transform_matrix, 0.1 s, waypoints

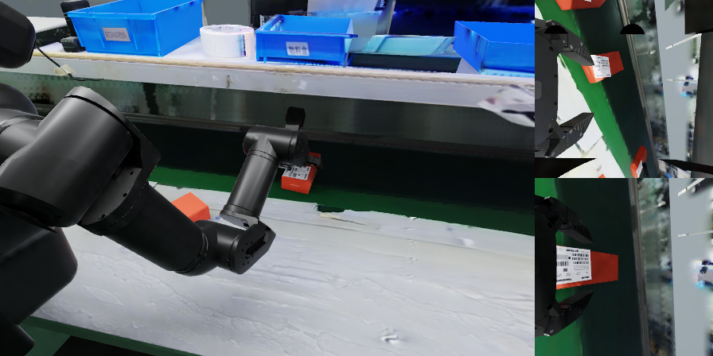R 651 -316 55, 74 5 -67, 6 -100 -1, 108. L 375 347 107, 79 -21 -58, -25 -97 0, 108. Camera -160 -541 624, 73 31 -60, 39 -92 0
right matrix: 0.664 0.064 0.745 0.651 0.039 -0.998 0.051 -0.316 0.746 -0.005 -0.665 0.055; gripper: 0.108
left matrix: 0.562 -0.255 0.787 0.375 -0.149 -0.967 -0.207 0.347 0.814 -0.001 -0.581 0.107; gripper: 0.108

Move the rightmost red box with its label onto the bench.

right matrix: 0.664 0.070 0.745 0.673 0.044 -0.998 0.055 -0.316 0.747 -0.004 -0.665 0.048
